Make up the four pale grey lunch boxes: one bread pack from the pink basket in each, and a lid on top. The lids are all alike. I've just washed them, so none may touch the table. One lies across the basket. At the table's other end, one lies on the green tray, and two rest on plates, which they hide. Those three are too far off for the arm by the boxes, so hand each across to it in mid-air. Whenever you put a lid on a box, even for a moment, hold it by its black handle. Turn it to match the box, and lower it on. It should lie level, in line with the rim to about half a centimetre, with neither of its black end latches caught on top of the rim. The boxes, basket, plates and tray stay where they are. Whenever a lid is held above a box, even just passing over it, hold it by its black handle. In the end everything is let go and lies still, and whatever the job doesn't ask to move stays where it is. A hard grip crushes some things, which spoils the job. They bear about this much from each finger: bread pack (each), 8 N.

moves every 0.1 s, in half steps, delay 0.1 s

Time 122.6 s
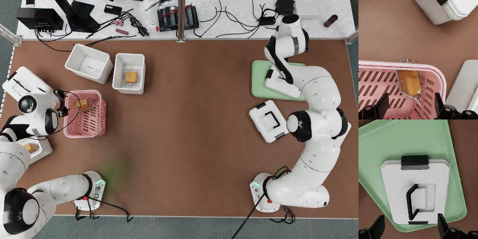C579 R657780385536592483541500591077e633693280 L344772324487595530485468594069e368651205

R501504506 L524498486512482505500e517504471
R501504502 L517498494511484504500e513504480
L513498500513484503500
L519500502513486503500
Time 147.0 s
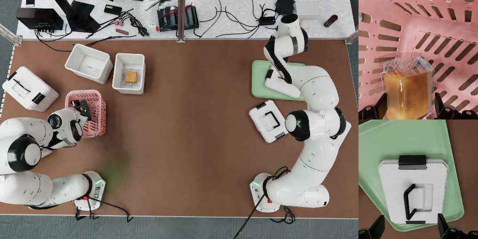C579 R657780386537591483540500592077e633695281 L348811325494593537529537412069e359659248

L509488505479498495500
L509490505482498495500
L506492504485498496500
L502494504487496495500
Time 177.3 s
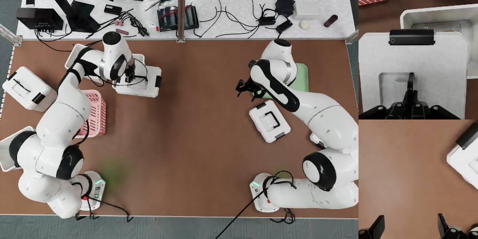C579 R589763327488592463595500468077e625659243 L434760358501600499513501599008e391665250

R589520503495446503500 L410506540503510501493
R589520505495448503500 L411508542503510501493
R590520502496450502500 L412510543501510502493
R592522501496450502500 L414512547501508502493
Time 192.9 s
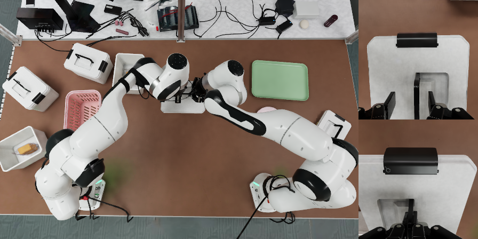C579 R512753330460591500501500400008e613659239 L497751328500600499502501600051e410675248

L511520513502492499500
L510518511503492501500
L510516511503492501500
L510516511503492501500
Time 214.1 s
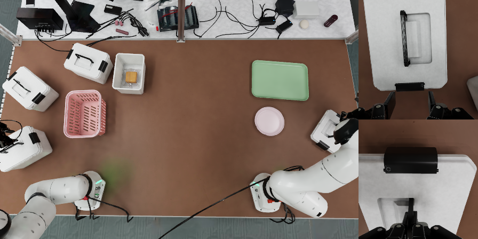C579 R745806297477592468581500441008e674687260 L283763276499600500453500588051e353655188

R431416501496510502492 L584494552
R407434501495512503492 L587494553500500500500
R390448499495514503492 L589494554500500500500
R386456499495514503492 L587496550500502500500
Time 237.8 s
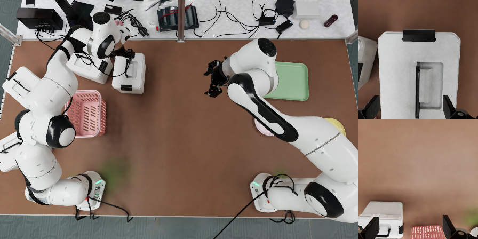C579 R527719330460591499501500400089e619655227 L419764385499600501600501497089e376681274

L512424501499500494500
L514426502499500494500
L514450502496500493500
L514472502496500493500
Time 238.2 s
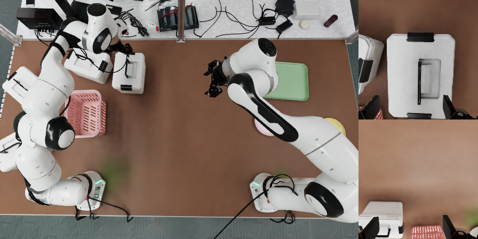C579 R527719330460591499501500400089e619655227 L418752385498600501600502497089e376680273

L514494502496500493500
L515506504496500493500
L515510504496500493500
L513508505496500493500
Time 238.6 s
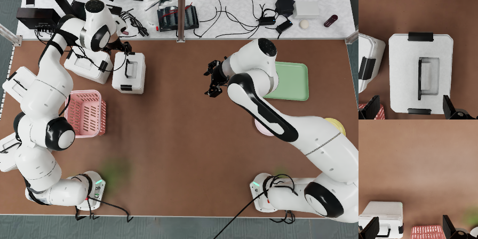C579 R527719330460591499501500400089e619655227 L419749385499600501600501497089e377679273

L512508505
L508508507
L504506507
L503502505
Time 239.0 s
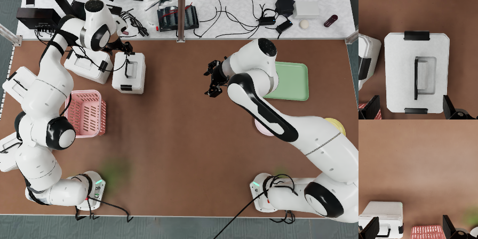C579 R527719330460591499501500400089e619655227 L420750385501600499600499497089e377680274

hold
hold
hold
hold
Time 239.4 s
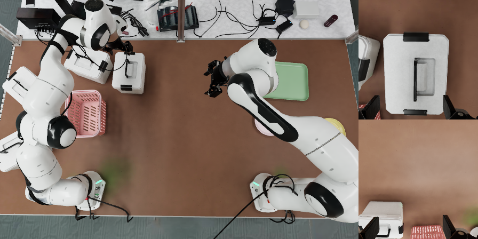C579 R527719330460591499501500400089e619655227 L420750385502600499600498497089e377681274

hold
hold
hold
hold
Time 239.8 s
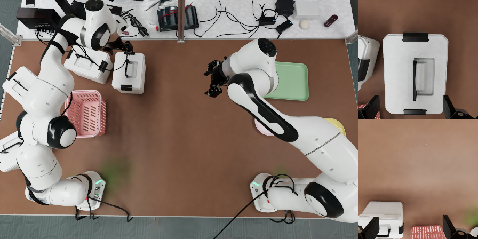C579 R527719330460591499501500400089e619655227 L420750385502600499600498497089e377681274

hold
hold
hold
hold
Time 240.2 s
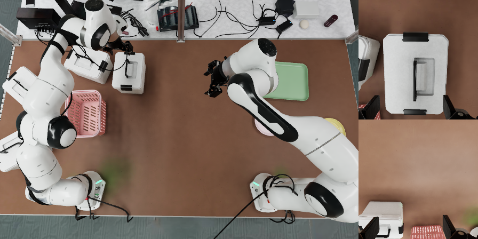C579 R527719330460591499501500400089e619655227 L420750385502600499600498497089e377681274

hold
hold
hold
hold
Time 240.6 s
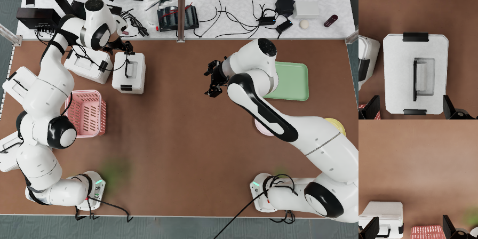C579 R527719330460591499501500400089e619655227 L420750385502600499600498497089e377681274

done
